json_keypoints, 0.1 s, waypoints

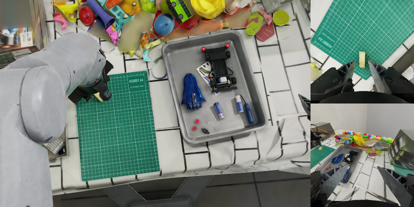R 356 -385 202, 74 34 -58, 40 -92 -2, 78. L 452 159 34, 0 0 -100, -66 75 0, 35. Camera 155 14 997, 24 -2 -97, -9 -100 0
{"right": {"points": [266.8, -425.9, 271.6, 335.9, -340.3, 202.9, 375.2, -430.5, 200.5]}, "left": {"points": [452.4, 159.0, 154.2, 433.7, 179.8, 34.3, 470.2, 138.8, 34.0]}}

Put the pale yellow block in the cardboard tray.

{"left": {"points": [451.4, 159.5, 136.2, 434.1, 179.6, 16.1, 469.8, 139.0, 16.3]}}
